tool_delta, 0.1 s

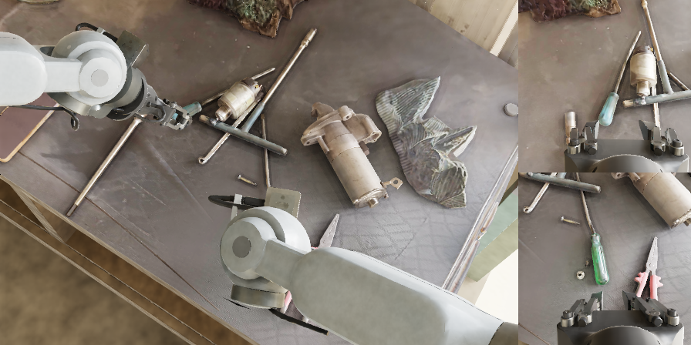R 31 899 327, 6 94 33, 99 -1 -17, 31. L -147 884 585, 27 88 38, 82 0 -58, 60. Camera 956, 0 88 47, 100 0 0

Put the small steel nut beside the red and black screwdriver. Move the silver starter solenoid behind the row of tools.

R506484501502500493499 L524514512498501502501
